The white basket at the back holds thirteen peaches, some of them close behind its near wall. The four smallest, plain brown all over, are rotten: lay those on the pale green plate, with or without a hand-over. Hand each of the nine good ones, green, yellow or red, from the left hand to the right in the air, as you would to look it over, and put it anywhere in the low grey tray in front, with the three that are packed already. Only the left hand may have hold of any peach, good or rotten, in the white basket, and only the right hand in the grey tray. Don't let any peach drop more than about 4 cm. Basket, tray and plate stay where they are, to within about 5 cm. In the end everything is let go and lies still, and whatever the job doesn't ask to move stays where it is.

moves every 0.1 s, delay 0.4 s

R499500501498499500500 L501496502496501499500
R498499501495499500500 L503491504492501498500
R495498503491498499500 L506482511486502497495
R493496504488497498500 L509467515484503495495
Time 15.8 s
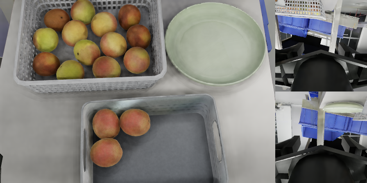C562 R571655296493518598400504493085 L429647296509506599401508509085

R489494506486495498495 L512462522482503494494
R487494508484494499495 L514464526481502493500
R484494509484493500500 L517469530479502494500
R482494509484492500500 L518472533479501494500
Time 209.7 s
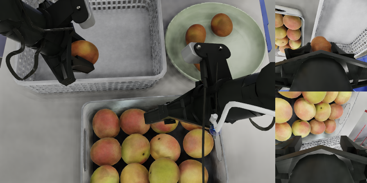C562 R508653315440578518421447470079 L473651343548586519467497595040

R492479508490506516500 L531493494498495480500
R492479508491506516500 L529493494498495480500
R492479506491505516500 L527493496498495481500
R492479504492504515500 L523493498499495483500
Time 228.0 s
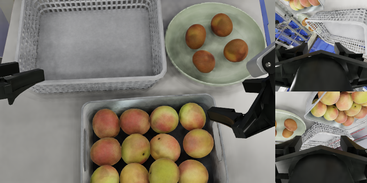C562 R532647319442570542429481433078 L450640329568549554427549548065

hold
hold
hold
hold
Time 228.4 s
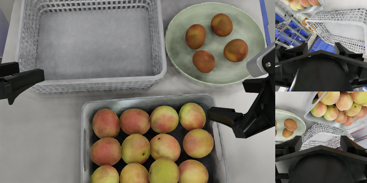C562 R532647319442570542429481433078 L450640329568549554427549548065

done
